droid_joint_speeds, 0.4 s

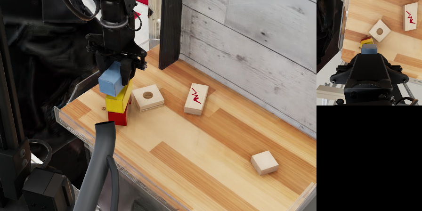R joints 25 9 31 2 52 8, 253 112 88, -2 -1 -100, 26 -97 0, 28. Camera -129 -317 598, 52 47 -72, 67 -74 0

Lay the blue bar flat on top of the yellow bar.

[0.00, 0.06, 0.01, 0.00, -0.08, -0.01, 1.00]
